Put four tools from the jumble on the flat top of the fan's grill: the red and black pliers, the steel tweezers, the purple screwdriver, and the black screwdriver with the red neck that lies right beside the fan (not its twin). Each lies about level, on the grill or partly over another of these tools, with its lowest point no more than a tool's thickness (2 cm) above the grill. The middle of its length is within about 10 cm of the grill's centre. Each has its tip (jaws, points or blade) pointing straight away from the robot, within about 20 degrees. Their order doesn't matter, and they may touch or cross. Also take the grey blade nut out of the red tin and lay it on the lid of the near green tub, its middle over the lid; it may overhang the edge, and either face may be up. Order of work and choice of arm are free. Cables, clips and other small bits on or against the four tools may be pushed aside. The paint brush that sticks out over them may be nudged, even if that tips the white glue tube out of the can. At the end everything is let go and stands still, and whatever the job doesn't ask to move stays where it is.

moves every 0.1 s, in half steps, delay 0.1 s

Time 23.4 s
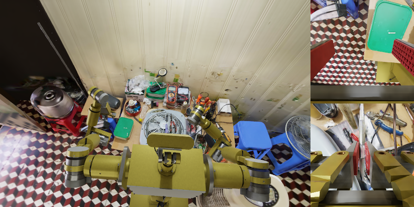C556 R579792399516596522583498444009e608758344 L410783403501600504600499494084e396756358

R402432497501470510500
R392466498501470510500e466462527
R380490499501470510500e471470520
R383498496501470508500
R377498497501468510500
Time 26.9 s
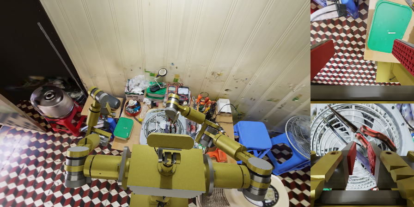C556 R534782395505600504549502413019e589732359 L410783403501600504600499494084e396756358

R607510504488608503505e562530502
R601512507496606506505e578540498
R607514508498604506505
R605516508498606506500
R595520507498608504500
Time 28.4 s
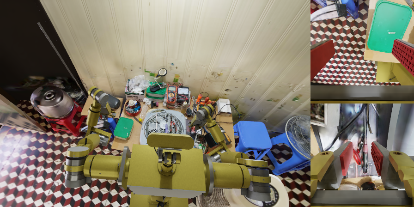C556 R577824400487599506402486516031e612769331 L410783403501600504600499494084e396756358

R500506498
hold
hold
R500508502500500502500
R498518502500498504500
R498532500500498504500
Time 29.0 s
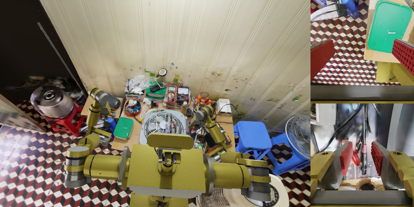C556 R577826401486599506402485516031e613769330 L410783403501600504600499494084e396756358

R498542500500500504500
R498538498e517504491
R496526500e518500499
R501512512
R504502524
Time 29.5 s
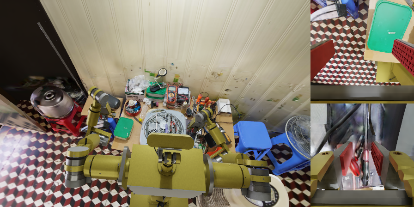C556 R577835401484598506403483516031e616770328 L410783403501600504600499494084e396756358

R504500534
R505500538502500500500
R505496538518502497500
R503496536530504494500
R500500500500500500500
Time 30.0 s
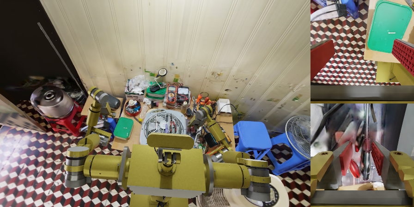C556 R577834411486598516403483516032e616768332 L410783403501600504600499494084e396756358

R500500500500500500500
R503484548520506499500
R499500508506500500500
hold
hold
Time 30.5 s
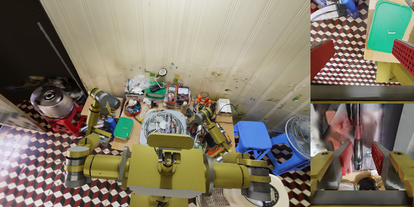C556 R577834412486597518403483515032e617770329 L410783403501600504600499494084e396756358

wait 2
R504502502502502496496
R506504502504504494500
R506504504506504494493
R506506502504504494500
R502504500
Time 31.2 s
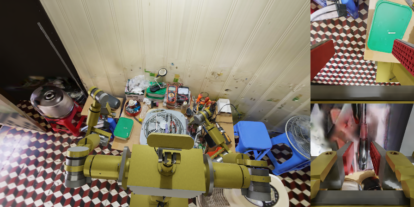C556 R580835413491597521403487518024e616770328 L410783403501600504600499494084e396756358

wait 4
R500502500
R500502502
R500504500
R500500500
R500500500
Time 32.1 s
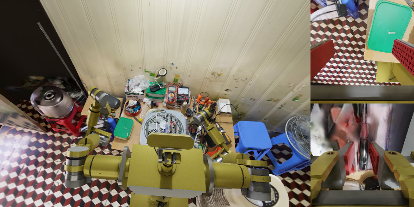C556 R580835413491597521403487519024e616771328 L410783403501600504600499494084e396756358

R500500500
R500498498
hold
R500500500500500500495
R500502500500500500495
R500502500500500500491
R500500500500500500491
R500500500500500500492
R500500500500500500493
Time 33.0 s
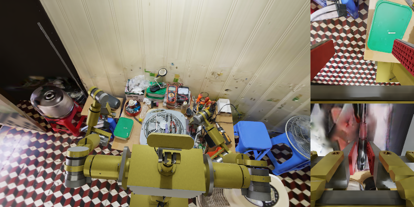C556 R580835413492597521403488519017e616771328 L410783403501600504600499494084e396756358

R500500500500500500495
R502486498502500498505
R504474496
R504458494506500496500
R503446492508502493500
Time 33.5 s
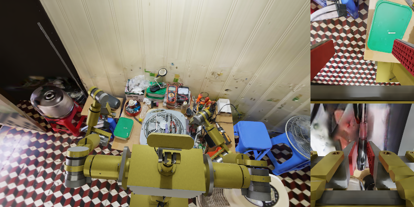C556 R580830412494597523402489518017e616771328 L410783403501600504600499494084e396756358

R499430490511502491500
R499418486517500487500
R495410482513496489500
R493402480507494491500
R491390485496490496500
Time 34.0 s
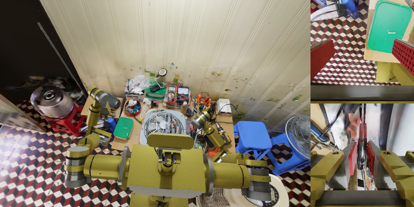C556 R581808407503595532401498517017e612768332 L410783403501600504600499494084e396756358

R489386485486484497500
R477394488484476497500
R467406486484468497500
R463436489488440495500
R457460491491412493500e532446548
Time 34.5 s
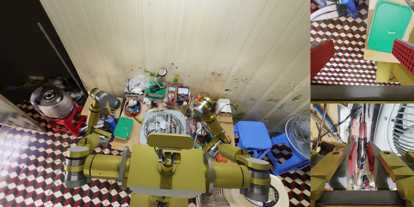C556 R573783402499598518402502483017e606753348 L410783403501600504600499494084e396756358

R455472489493404492500e537446545
R453476487491400491500
R445480486493400490500
R441484486493398492500
R429492485498398498500
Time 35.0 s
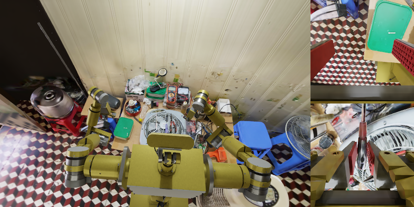C556 R559778398494600506460503409017e609740358 L410783403501600504600499494084e396756358

R417496486504400504500
R415500484504400504500
R412502482504398504500
R412502482504398506500
R414502482502398504500
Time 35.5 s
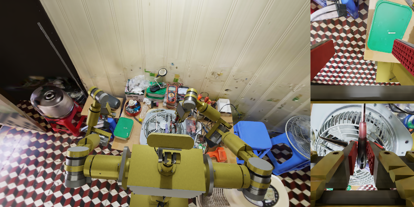C556 R536779394486599500555507417017e603730363 L410783403501600504600499494084e396756358

R417510484502404504500
R417512484502406506500
R425528485496418504500
R431540487490432505500
R453544491492458503500
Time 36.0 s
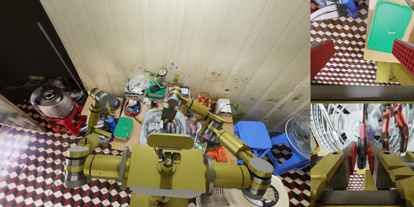C556 R514785390487598485598511486017e590720364 L410783403501600504600499494084e396756358

R482540497498486500500
R496532500
R500524500
R500512500
hold
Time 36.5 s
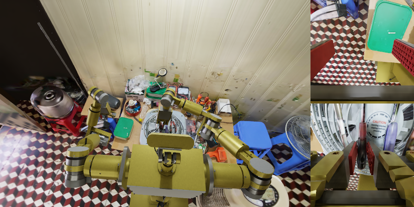C556 R511792389487598483599512493017e585716364 L410783403501600504600499494084e396756358

hold
hold
R500500500500500500514 L507504510502504500500
R500500500500500500509 L515508519502508500500
R502488502500500500507 L533518540504516500488
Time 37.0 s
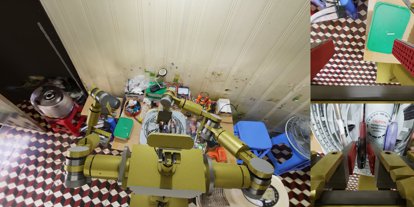C556 R511792389487598483599512493025e585715364 L412784405501600504600499491084e397755359

R502476504 L548526559506522498488
R511450507 L557532570506526498481
R523428510502500498500 L564534578508530499493
R558442504510500493500 L566536579510530499487
R592462493513500491500e571538509 L566536579508530497491
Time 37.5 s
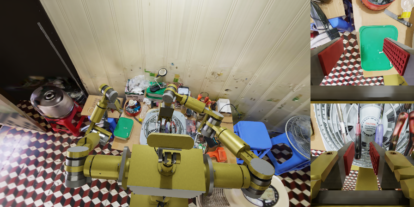C556 R517779390489598486599510493025e590712366 L428793425505599511594499466059e398752362

R610474490515500489500e575552505 L564540578508532497483
R605476488513502491500 L564544578510532497491
R595480489511502491500 L547556561504518500492
R586482492511500491500 L533564546
R560488494510500495500e525534492 L522550528
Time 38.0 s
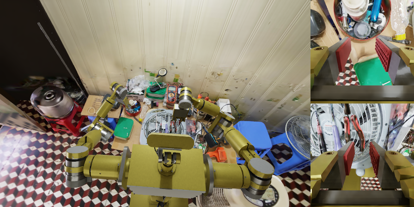C556 R544773387499600498600501493025e606719367 L442806443509598515585500447040e402748367

R538494497506500498500e505538490 L511532515
R512498495 L504514506
hold
hold
hold
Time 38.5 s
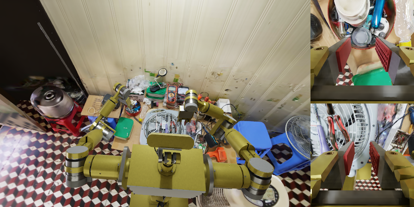C556 R549773386501600500600499493025e609723366 L443811445509599515585500447040e404747367

L500512504500490500500
L500522506500482500500
L503538508500468500500
L503552508500458500500
L504548506500474500500
L504536504500492500500
